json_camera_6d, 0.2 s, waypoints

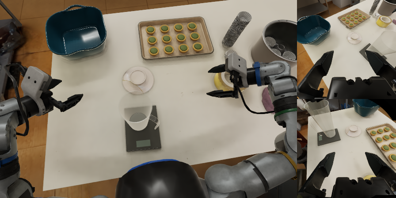R 204 -55 549, -79 8 60, 20 -90 39, 80. L -227 -28 478, 46 -41 79, 84 49 -24, 81. Camera 652, 0 -38 -92
{"right": {"position": [0.204, -0.055, 0.549], "rotation": [-0.574, -0.430, -0.697, 0.200, -0.899, 0.390], "gripper": 0.080}, "left": {"position": [-0.227, -0.028, 0.478], "rotation": [0.285, -0.773, -0.567, 0.841, 0.485, -0.239], "gripper": 0.081}}

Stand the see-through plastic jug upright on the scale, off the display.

{"right": {"position": [0.204, -0.055, 0.549], "rotation": [-0.573, -0.432, -0.696, 0.200, -0.898, 0.392], "gripper": 0.080}, "left": {"position": [-0.237, -0.025, 0.481], "rotation": [0.298, -0.776, -0.556, 0.851, 0.480, -0.214], "gripper": 0.081}}
